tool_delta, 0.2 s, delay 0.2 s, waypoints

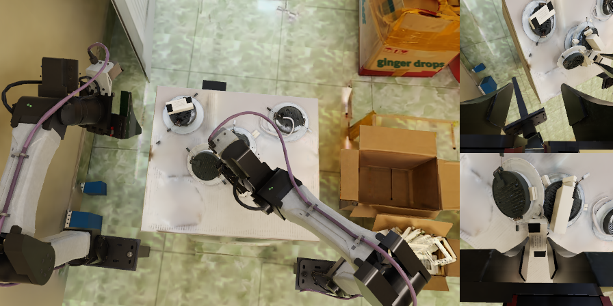R 26 949 201, -35 82 46, 72 -7 69, 30. L -249 852 291, 46 82 34, 88 -35 -33, 86. Camera 1037, 0 97 25, 100 0 0

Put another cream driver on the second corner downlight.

R519505466500500500470 L500500500500499500501
